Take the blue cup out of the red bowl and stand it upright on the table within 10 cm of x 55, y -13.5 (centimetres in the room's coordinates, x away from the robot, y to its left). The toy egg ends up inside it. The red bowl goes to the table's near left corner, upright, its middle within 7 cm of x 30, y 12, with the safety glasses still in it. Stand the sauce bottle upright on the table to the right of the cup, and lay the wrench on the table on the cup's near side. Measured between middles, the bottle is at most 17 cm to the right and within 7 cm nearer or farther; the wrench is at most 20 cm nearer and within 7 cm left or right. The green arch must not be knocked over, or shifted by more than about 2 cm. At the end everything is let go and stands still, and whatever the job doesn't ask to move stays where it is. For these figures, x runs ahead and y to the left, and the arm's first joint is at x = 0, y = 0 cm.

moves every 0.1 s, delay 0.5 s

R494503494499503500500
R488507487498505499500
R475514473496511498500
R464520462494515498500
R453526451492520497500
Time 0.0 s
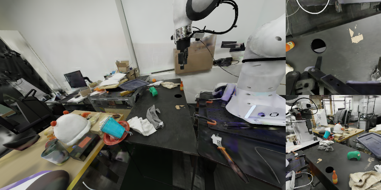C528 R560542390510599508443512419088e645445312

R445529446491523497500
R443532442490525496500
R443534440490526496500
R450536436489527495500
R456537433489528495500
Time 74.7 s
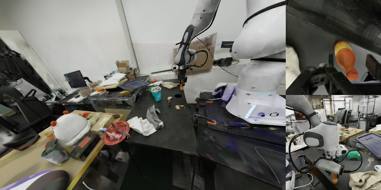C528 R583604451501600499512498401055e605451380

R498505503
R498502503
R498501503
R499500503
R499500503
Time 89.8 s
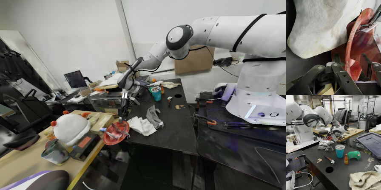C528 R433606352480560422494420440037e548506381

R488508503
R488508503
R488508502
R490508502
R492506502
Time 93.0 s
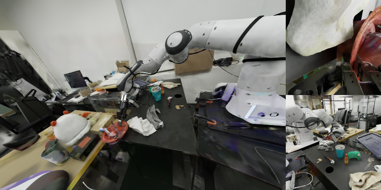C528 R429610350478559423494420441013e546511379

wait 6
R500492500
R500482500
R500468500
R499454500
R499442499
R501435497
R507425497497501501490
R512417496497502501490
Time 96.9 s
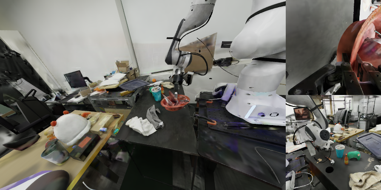C528 R538589370465560428478420444013e602446372

R480520508502496506490
R481518508502496505490
R481517507502495505490
R481512507502495505490
R481508507503496506490
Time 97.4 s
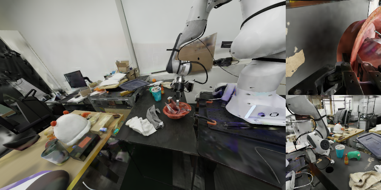C528 R539604368465559428478419445013e601456386

R482504507503496506490
R483503507503496505490
R483502507503496505490
R483502507503496505490
R484502506502497504490
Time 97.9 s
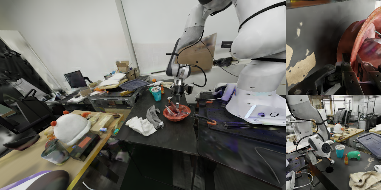C528 R539610369465559427479419445013e600461391

R488502503501498503490
R493501501
R498501499
hold
R502501499
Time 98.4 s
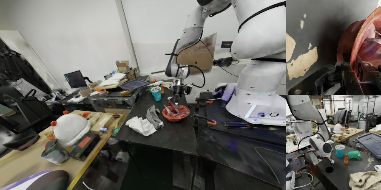C528 R536610370465559428482420443013e599462392

R502501499
R502501499500500500534
R502501499500500500534
R502501499500501500533
R502500501500501500524
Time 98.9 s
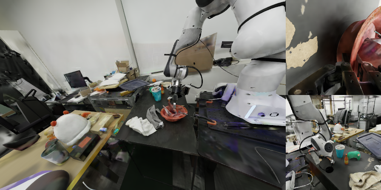C528 R534610371465559427485420442013e599463393

R502498501500500500516
R501497502500500500507
R501497501
R500497501
R500497500
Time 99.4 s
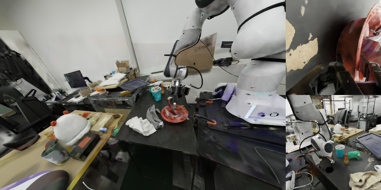C528 R534611370465559427485420443035e599464393

R500497500
R500497500
R500497500
R500497500
R501497500
R501498500
R504493505
R507489510
R511479520
R515472529
R515459530
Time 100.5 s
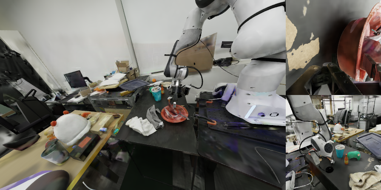C528 R534611371464559428485420442047e599463393

R514450527
R510449519500501497500
R508452514500501497500
R506463508500501497500
R505473504500501497500
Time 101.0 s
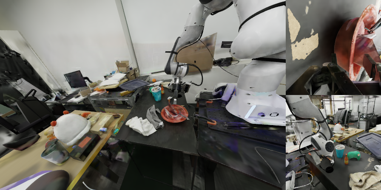C528 R537605376464558427487420442047e601460390

R505485500500501497500
R504493498499502497500
R504498498499502498500
R503500498499502498500
R502500499
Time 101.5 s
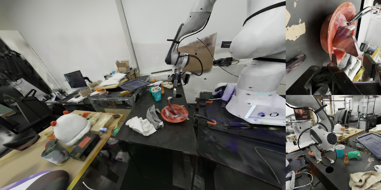C528 R539588383464558427487420442047e604450379

hold
hold
hold
hold
hold
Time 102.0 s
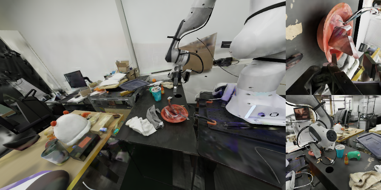C528 R540585383465559427486420442047e604448375

hold
hold
hold
hold
hold
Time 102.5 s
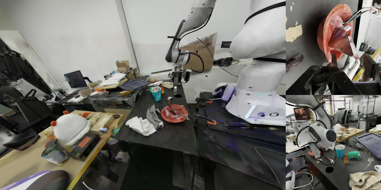C528 R541585383465559427485420442047e604448375

hold
hold
hold
hold
hold
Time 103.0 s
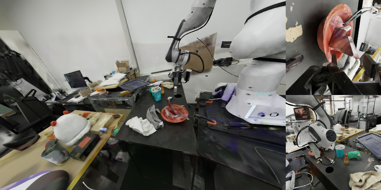C528 R541585383465559428484420442047e604448375

hold
hold
hold
hold
hold
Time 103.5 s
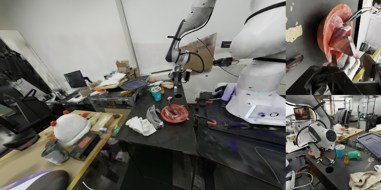C528 R541585383465559428484420442047e604448375

done
